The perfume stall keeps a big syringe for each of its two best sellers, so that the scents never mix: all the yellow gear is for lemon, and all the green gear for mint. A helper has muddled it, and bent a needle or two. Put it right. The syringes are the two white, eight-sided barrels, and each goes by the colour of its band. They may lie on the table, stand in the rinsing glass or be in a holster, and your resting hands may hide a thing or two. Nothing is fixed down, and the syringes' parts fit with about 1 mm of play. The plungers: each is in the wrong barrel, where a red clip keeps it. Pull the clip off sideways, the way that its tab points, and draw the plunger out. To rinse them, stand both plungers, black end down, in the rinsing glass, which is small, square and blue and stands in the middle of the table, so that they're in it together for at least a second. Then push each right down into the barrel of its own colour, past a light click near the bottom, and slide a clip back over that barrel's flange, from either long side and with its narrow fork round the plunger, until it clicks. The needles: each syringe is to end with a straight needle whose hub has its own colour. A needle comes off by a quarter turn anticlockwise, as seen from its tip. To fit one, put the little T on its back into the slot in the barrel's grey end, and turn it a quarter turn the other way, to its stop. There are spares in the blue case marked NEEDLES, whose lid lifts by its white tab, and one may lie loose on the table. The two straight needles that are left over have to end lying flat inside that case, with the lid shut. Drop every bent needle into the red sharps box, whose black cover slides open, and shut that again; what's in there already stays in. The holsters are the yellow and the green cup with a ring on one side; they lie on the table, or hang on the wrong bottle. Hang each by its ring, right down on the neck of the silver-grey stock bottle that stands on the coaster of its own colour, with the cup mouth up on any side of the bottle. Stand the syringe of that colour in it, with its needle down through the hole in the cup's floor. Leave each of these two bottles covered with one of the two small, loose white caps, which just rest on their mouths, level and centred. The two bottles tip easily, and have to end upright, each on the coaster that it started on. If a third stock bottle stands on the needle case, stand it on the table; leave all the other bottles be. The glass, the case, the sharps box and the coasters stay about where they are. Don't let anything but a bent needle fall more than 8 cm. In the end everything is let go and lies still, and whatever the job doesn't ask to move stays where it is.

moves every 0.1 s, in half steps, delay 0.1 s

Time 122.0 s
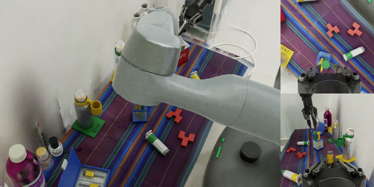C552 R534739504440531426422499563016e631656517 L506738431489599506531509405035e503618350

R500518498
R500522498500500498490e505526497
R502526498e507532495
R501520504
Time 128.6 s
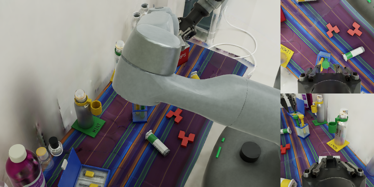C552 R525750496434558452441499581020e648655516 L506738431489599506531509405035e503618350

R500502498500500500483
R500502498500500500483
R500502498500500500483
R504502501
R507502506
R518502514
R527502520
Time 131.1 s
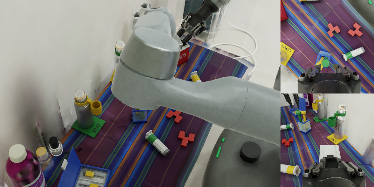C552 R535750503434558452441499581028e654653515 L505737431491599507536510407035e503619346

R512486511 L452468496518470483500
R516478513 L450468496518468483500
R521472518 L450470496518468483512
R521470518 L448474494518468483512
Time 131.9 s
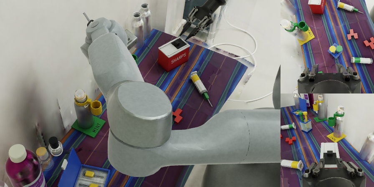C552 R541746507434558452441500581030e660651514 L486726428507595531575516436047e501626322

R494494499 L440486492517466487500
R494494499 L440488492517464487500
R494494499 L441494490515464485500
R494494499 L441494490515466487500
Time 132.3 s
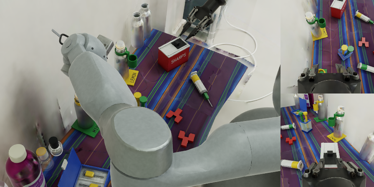C552 R541746507434558452441500581030e660651514 L475723427507590543590513458047e502631313

R495494497 L439498490515464487500
R496496497 L443502490515466489500
R496498497 L463504492507478493500
L471506494506482493500e501500494
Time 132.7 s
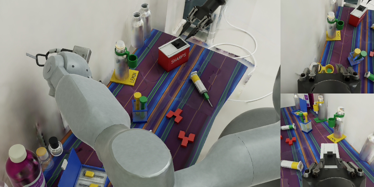C552 R541745507434558452441499581030e660651514 L464723425504585553598508480047e503636308

L469504500507482493500e501500496
L465508491507482495500
L475506493507484495500
L480504496505488497500
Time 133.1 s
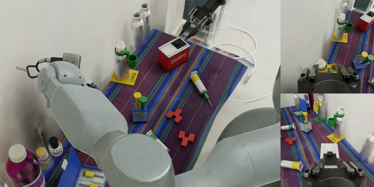C552 R541745507434558452441499581030e660651514 L459724424501582558600504493047e503637306

L484502499503490496500e500494502
L484502499503492496500e500490502
L484502497502492498500
L486502497502492498500
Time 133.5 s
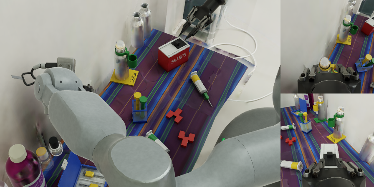C552 R541745507433558452441499581030e660651514 L456725424499580560600502500047e503638306

L488504498502494498500
L490504498502494498500
L492500498e500490502
Le499488504
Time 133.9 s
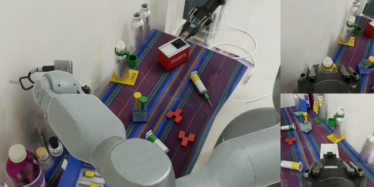C552 R541745507434557452441499581030e660651514 L454725423497579561600501504047e503638305

hold
hold
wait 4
L501506504
L502510509
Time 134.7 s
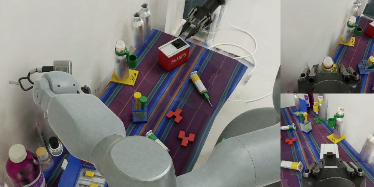C552 R541745507433557452441499581030e660651514 L453725423497579561600501504047e503637306

L503520515
L502526521
L502528523500498500500
L500528520
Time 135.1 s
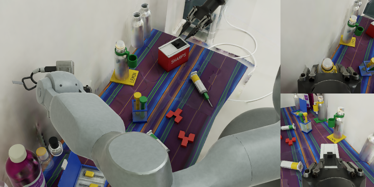C552 R541745507433557452441499581030e660651514 L454729427496579561600501504047e502638309

L499522516e493498523
L500518512e494494521
L495508503498500500460
L498504500498500500460
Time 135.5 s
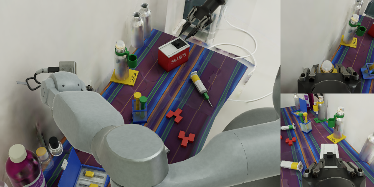C552 R541745507433557452441499581030e660651514 L454733430496579561600501505042e501639313

L498500498500498500463
L500502498500500500471
L500502498500500498471
L500502498500500500471
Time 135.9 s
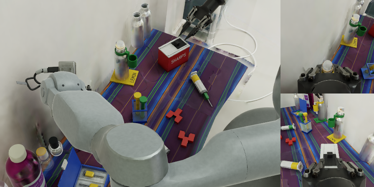C552 R541745507433557452441499581030e660651514 L454733430496579561600501505029e501639313

L500492498
L502482498
L514472493
L531470486
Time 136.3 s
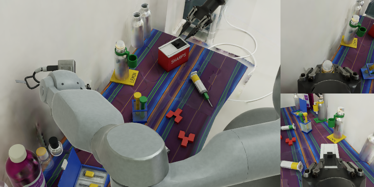C552 R541745507433557452441499581030e660651514 L454731430496579561600501505029e501638312

L553486480
L568502475
L566510477
L564518478
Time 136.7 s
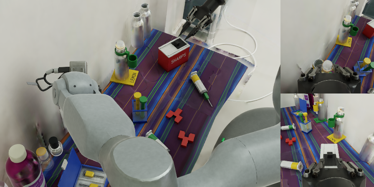C552 R541745507433557452441499581030e660651514 L463729425495579561600502506029e504636304

L564528476e515500468
L569534473e515502468
L564542476
L557548481
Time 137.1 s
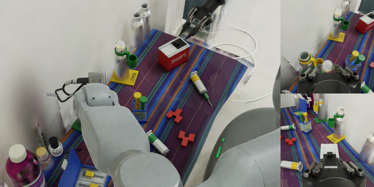C552 R541745507433557452441499581030e660651514 L474734421495579561600502506029e507637298

L555556481
L544560486
L535568491500502498490
L528568491
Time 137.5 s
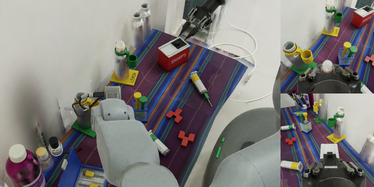C552 R541745507433557452441499581030e660651514 L483745418496579561600501505029e507641296

L515570495
L506570501
L500568500
L498544498e498532508
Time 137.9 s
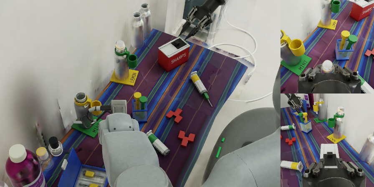C552 R541745507433557452441499581030e660651514 L486758418497579562600500505029e506647299

L496534497e502530502
L496532501
L498534502
L498528502
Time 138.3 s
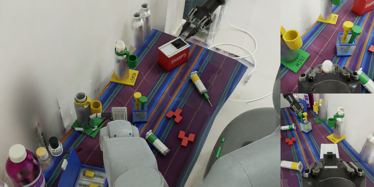C552 R541745507433557452441499581030e660651514 L486766418497579561600500505029e505652301

L498522500
L498518498
L498514498
L498514498
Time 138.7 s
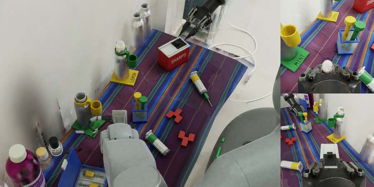C552 R541745507433557452441499581030e660651514 L486769419497579561600500505029e505654303

L498514498
L498516498
L500514498
L500510498
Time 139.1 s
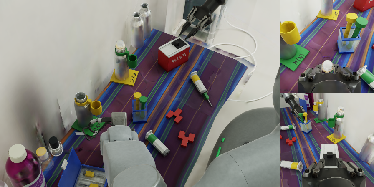C552 R541745507433557452441499581030e660651514 L486772419497579561600500505029e504655304

L500504498
hold
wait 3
R489494496500502498500 L500502498500500498514
R477490491503502496500 L500502498500500498512
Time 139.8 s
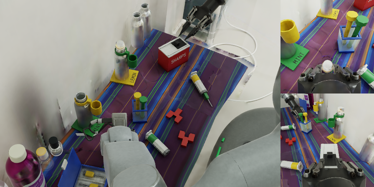C552 R541745507434558453442499581030e659651514 L486772419497579561600500505030e504655304

R455480481505500495500 L499498496500500500511
R440476474506500493500 L499492494
R448476475 L501492496
R450478476503500496518 L502486490
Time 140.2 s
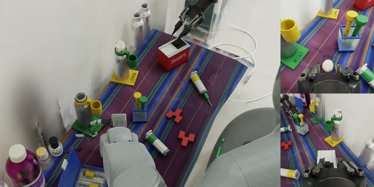C552 R532742504435562455443500582030e656651515 L486772418497579561600500505041e505655303

R445480479506502491518 L503480484
R437472471505500495514 L500478482
R437472471505498495505 L503476484
R438476471504500493500 L504474482
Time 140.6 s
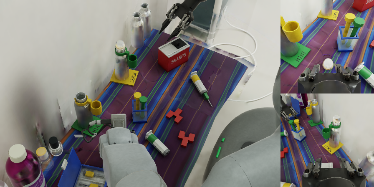C552 R521738500438567458444500583047e649651516 L486768415497579561600500505041e506653300

R436472473505500495500e452512505 L504476482
R438474475506502493500e450514504 L504486491
R432472474506502493500 L503496496
R434470474505500495500
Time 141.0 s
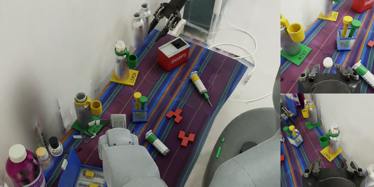C552 R510734495442572461445501584048e639653517 L486765412497579561600500505041e507651296

R438474475505500495500
R443478478503502495500
R449480479503500495500
R460484486
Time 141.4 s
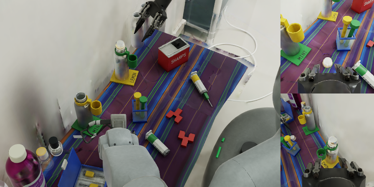C552 R498729490445575464446501584048e628652517 L486765412497579561600500505041e507651296

R467488489503500496500
R475492493
R477490493502502498500e472476496
R482492496e478472498
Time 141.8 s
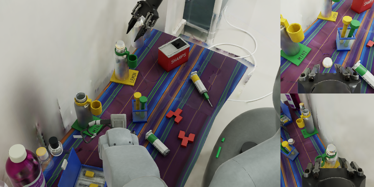C552 R492726488446577465446501584048e621651516 L486765412497579561600500505041e507650296

R490500498
R494506499501500496500
R492500498
R490498498
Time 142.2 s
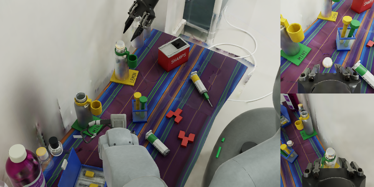C552 R490725487447578466446500584048e618647516 L486765412497579561600500505041e507650296

R492498498502500498500e482472496
R494498499e484468497
R500504502
R504510503
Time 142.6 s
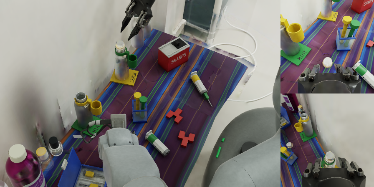C552 R488724486447578467446500584048e615644515 L486765412497579561600500505041e507650296

R499502504
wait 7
R498506498
R495510497
R487520493
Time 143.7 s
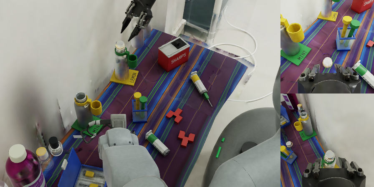C552 R488725486448579467446500584048e614644515 L486765412497579561600500505041e507650296

R484528491500502500500
R482532488e471494492
R482530486e469490492
R487526493
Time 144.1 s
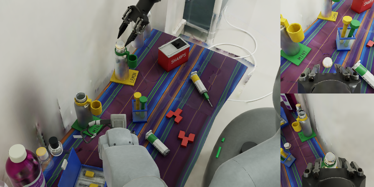C552 R484730484447578467447500585048e610644514 L486765412497579561600500505041e507650296

R491522494
R495512497500502498460
R498506500500502498460
R500502500500500500462
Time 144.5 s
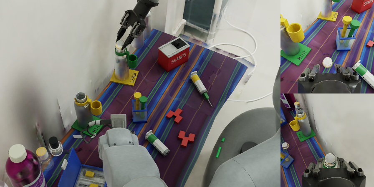C552 R482733483448579468447500585034e607644513 L486765412497579561600500505041e507650296

R500500500500500500472
R502502500500500500472
R502502502500500500472
R502492500
R502482500
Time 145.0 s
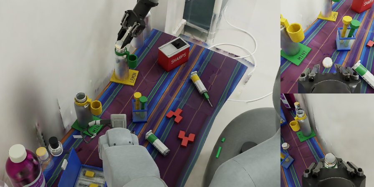C552 R482733483448579467447500585030e607644513 L486765412497579561600500505041e507650296

R514472493500504502490e519474506
R527470485497506504490e535472509
R551492472500510502490
R564510464500514502490
